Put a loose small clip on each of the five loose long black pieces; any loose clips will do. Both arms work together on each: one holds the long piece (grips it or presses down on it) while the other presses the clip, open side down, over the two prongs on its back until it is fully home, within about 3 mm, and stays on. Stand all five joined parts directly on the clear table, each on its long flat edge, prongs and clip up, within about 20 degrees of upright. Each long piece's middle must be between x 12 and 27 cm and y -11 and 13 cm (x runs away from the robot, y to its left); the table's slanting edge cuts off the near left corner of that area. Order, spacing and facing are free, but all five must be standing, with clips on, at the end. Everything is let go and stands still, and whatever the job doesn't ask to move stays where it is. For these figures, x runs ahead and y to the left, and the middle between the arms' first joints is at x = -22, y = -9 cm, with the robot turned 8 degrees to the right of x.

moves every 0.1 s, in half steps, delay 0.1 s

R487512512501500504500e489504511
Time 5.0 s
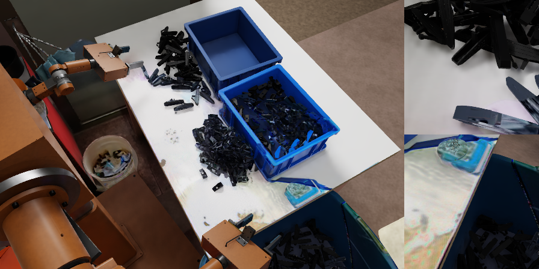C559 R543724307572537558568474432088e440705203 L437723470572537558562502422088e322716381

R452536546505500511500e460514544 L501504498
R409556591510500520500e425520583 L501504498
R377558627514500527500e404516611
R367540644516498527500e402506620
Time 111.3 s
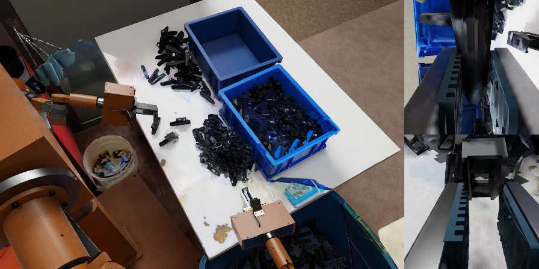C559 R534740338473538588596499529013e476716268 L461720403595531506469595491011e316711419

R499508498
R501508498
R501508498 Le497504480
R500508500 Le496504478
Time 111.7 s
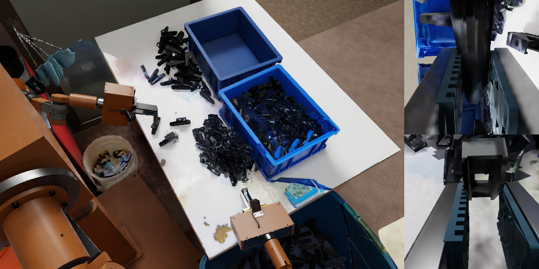C559 R534742338473538589596500529013e476716268 L461720403595531506469595492011e316711418

R500508500
R500504500501500502516
R499502498501500502516
R501500498500500500510
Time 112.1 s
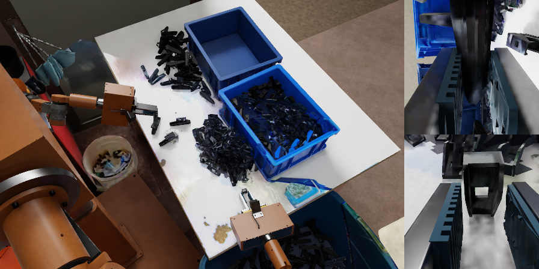C559 R534743338473537589596500529028e476716268 L462720403595531506469595491011e315711416

hold
hold
hold
hold
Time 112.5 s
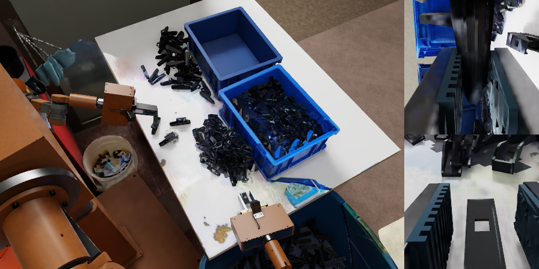C559 R534743337473537589596500529028e476716268 L461720403595531506469595491011e315711416

hold
R499492498498500499500
R503486495496500499500
R503486495496500499500
R503486495495500497500
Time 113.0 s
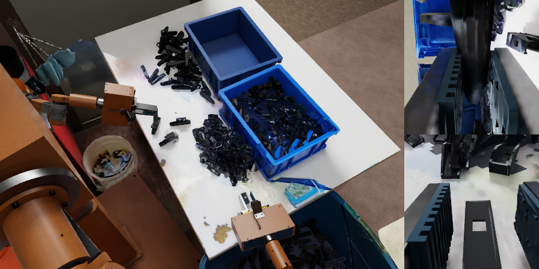C559 R534741336474539588596501528028e476716268 L461720403595531506469595491011e315711415

R503488495 Le498504484
R501488498498500499500 Le497504482
R499494498
R501496498489500497500
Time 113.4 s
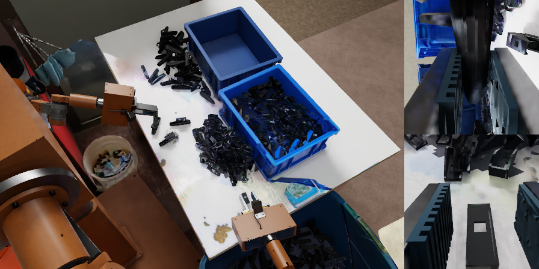C559 R535739335474541587596500528028e476716268 L461720403595531506469595491011e315712414

R501494498482500495500
R501490498482498495500
R501492498487498497500
R501492498484500494516
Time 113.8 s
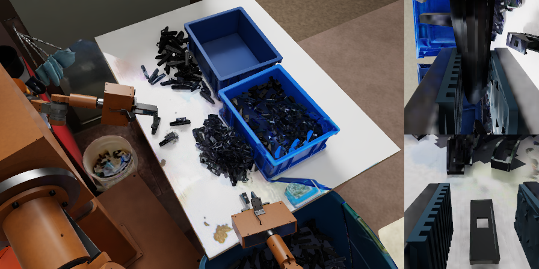C559 R535738335475553581596501529028e477716268 L461720403595531506469595491011e315712413

R501494496477500492516
R501494498481500493508 Le498502486
R501492498481500493500 Le498502484
R501492498475500492500
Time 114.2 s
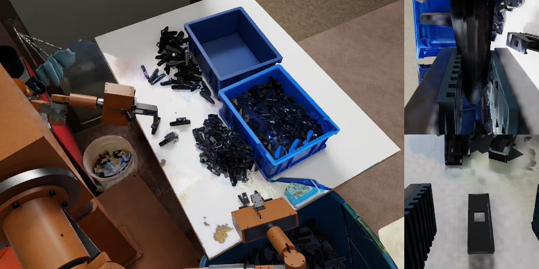C559 R535737334478564573596501528044e479716269 L461720403595531506469595492011e315712412

R502492499479500493500
R502492499481498493500
R501492496477498492500
R503492497481500493500
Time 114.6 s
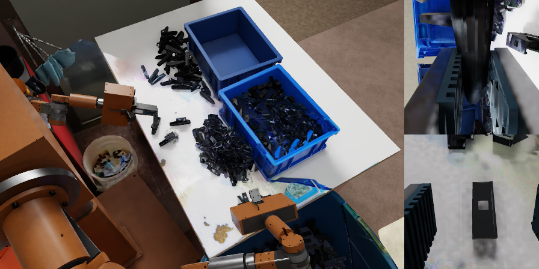C559 R535736333481577561596501529044e481715270 L461720403595531506469595491011e315712412

R502496501493500498500
hold
hold
hold
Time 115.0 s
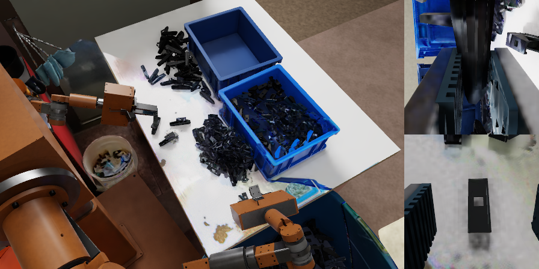C559 R535735333483580557596500529044e483714271 L461720403595531506469595491011e315712412

hold
R498510501498500499483
R495522504498498499483
R493528504498498499491
R494518502
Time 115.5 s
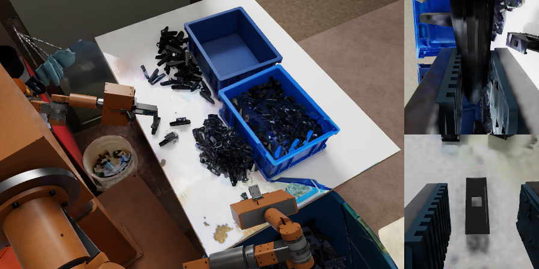C559 R535737333483581556596499529030e483714271 L461720403595531506469595491011e315712412

R495514505
R498518507
R496518507
R497514505
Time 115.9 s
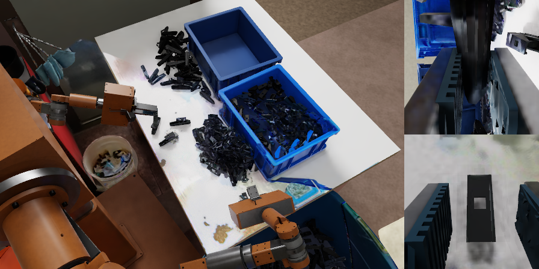C559 R535741335483581556596499529029e481715270 L461720403595531506469595491011e315712412

R497512505
R497510505
R499506502
hold
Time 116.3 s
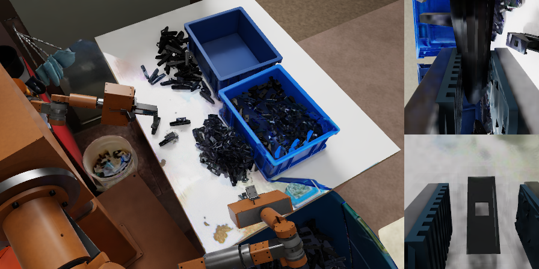C559 R534743336483581556596499530029e480715270 L461720403595531506469595491011e315712412

R500500500500500500479
R498500501500498500479
R498500501500498500488
hold
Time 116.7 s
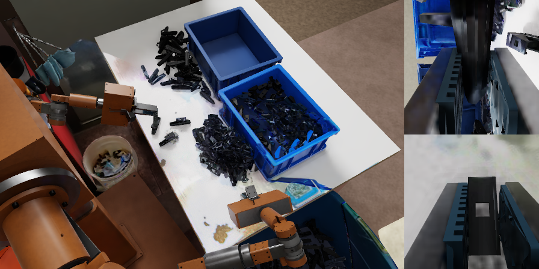C559 R534743336483581556595499530013e480715270 L461720403595531506469595491011e315712412

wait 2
R503488497500500500504
R505476495
R505476496
R505476496
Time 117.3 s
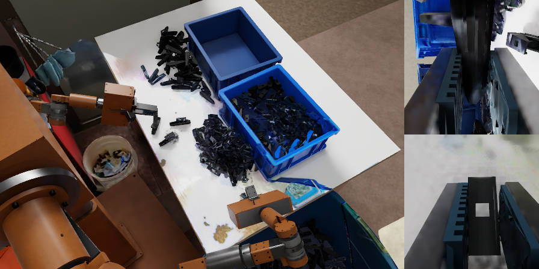C559 R534741335482582555595500530013e481715271 L461720403595531506469595491011e315712412

R503474497
R503472497
R503476497
R501488498
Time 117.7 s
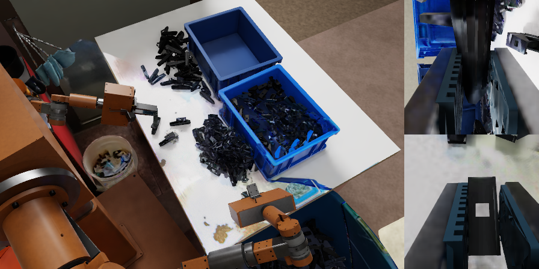C559 R534736334482582555595500531013e483714271 L461720403595531506469595491011e315712412

hold
hold
hold
R498498507e499500504
R487496522499502502500e497498511
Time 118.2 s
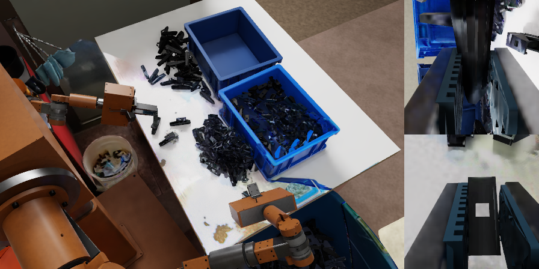C559 R534735334483582555595500530013e483714272 L461720403595531506469595491011e315712412

R472492543498504507500e493496521
R457486563499506511500e489494530
R445480579497506511500e488492539
R431474591495506512500e485490545
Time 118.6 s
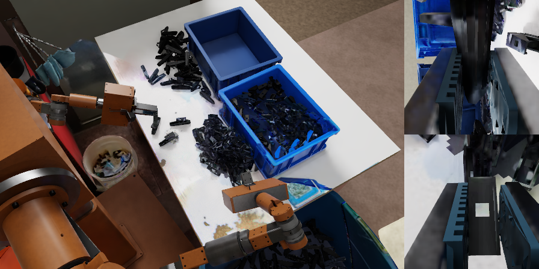C559 R526732346479582554596508526013e481713278 L461720403595531506469595491011e315712412

R421468598495508514500e481488551
R412464603495508514500e477486552
R402458603495508512500e475484552
R397454601495510512500e475482552
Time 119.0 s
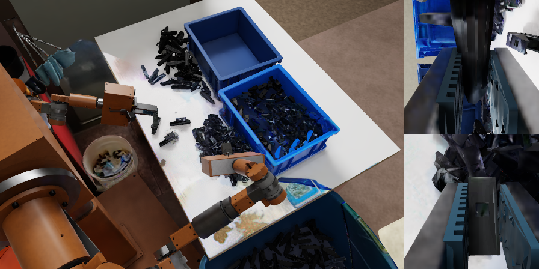C559 R508725367475581552597518518013e477710288 L461720403595531506469595491011e315712412

R393452595497510511500e474480550
R393450585496510509500e474480549
R394452574496508507500e474478549
R398454567497508505500e477478544
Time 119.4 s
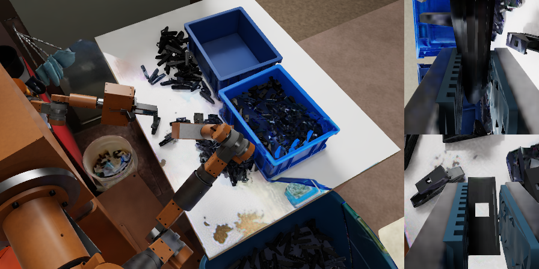C559 R489716383473581552596526510013e473706297 L461720403595531506469595491011e315712412

R406458557497508505500e479480537
R419462545497508505500e482482532
R435468534499506502500e484484525
R451478524501504502500e488490518
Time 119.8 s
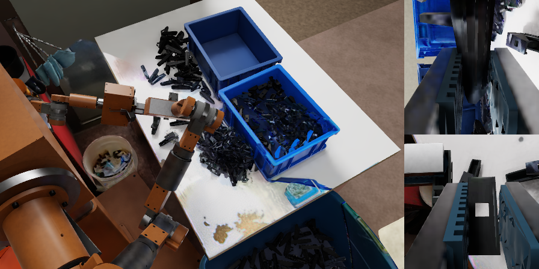C559 R469707395474581552596530502013e469702305 L461720403595531506469595491011e315712412

R470488512e492494510
R488496503e497498505
hold
hold
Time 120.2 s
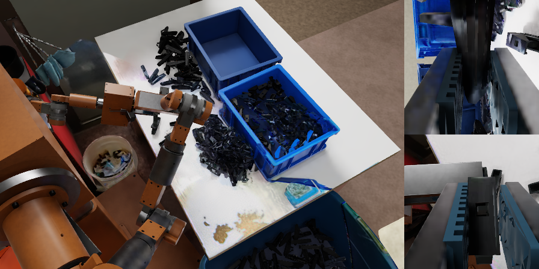C559 R465706396474581552595530501013e467702306 L461720403595531506469595491011e315712412

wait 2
R500506500
R499514498
R497516497
R497514497
R498512499
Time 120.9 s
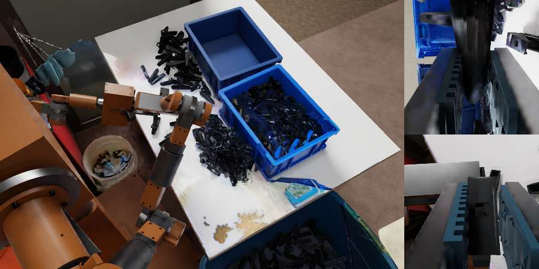C559 R465707397474581553595530501013e467702305 L461720403595531506469595491011e315712412

R498512499
R498508499
R499508498e511502495
R498508499e511504493
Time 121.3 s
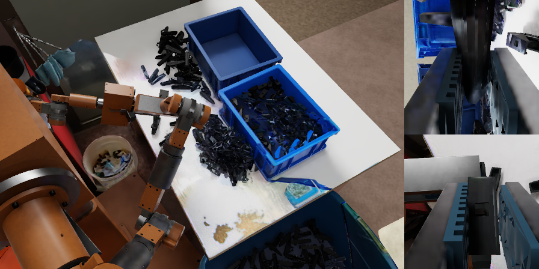C559 R465709396474581553595530501013e466703304 L461720403595531506469595491011e315712412

R499510498
R498510499
R498506499
R498506499
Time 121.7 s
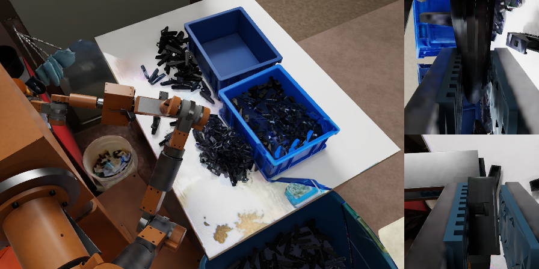C559 R464711396474581553595530501013e467704302 L461720403595531506469595492011e315712412

R498508499
R498510499
R498506499
R498506499
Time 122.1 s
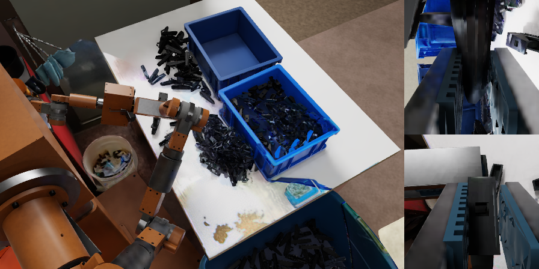C559 R464712396474581553595530501013e467705302 L461720403595531506469595492011e315712412

R498508499
R498508499
R500506500
R500502500
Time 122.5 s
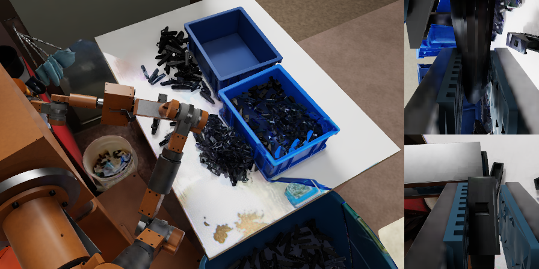C559 R463713396474581553595530501013e466705301 L461720403595531506469595492011e315712412

hold
hold
L500502500500500500515
L500504500500500500515
L500504500500500500510
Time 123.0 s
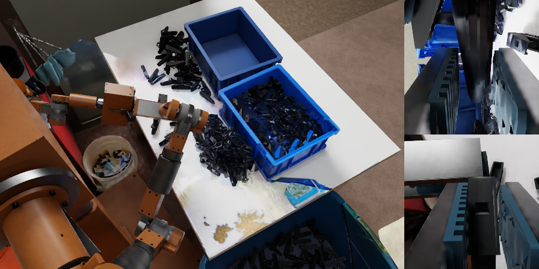C559 R464713396474581553595530501013e466705301 L461720403595531506469595492020e315712411

hold
hold
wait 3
L493496504494494500500e494500493
L476484513480482501500e486498487
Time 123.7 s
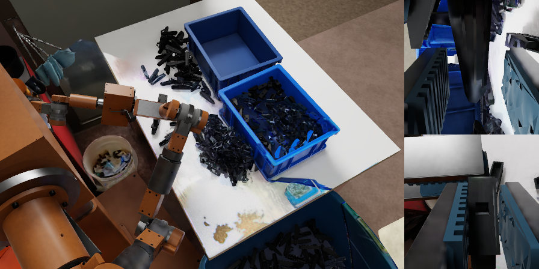C559 R464713396474581553595530501013e466705301 L461720403595531507470595490025e314712411

L454474523464470506500e479494483
L438466531452460505500e472492481
L429466538449456503500e470492481
L435474536455462502500e475492484
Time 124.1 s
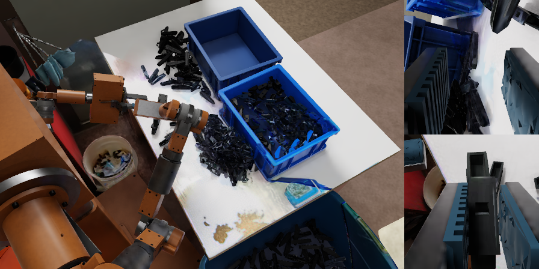C559 R464713396474581553595530501013e466705301 L449714411589539522476584451025e310711407

L457484524471476500500e483494490
L484494509490490501500e493498496
hold
hold
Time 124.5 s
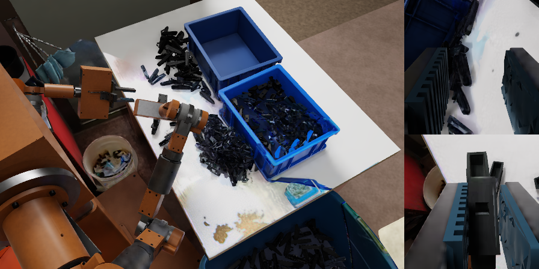C559 R464713396474581553595530501013e466705301 L443713414586543527481577438025e307710405

hold
hold
R502504516500494494500e508496506
R506518554507482479500e529488517
R514534589514470467500e550480524
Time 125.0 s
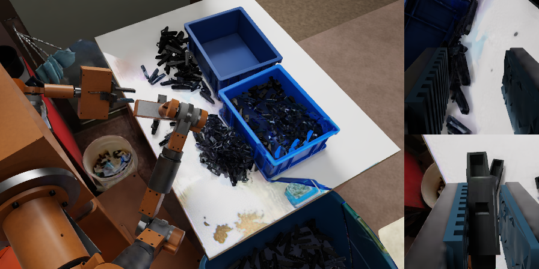C559 R463716399475582552596526505013e468705302 L443713414586543527481577438025e307710405

R525546599514464459500e562474529
R536548586512470459500e559472527
R530534556507482473500e540480518
R514516521501492489500e517490510
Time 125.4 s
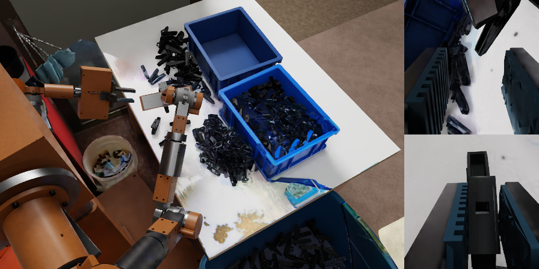C559 R469725419486581557596496529013e478700306 L443713414586543527481577438025e307710405

R503502503
hold
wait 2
R499518504e496502499
R497554513499502502500e488508493
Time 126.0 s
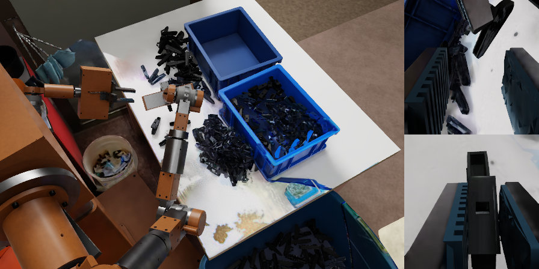C559 R470726420486581556595495530013e479700307 L443713414586543527481577438025e307710405

R497564511e485508492
R497536503e492506494
R498510499
hold
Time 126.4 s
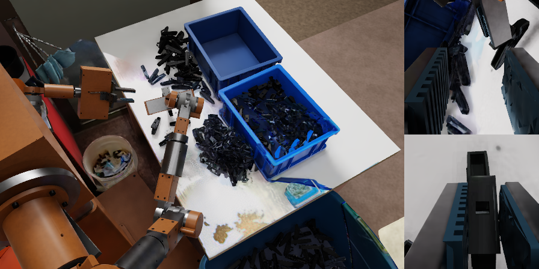C559 R469735421485582555596497529013e478700306 L443713414586543527481577438025e307710405

hold
hold
R502510501 L500500500500500500540
R504520501 L500500500500500500540
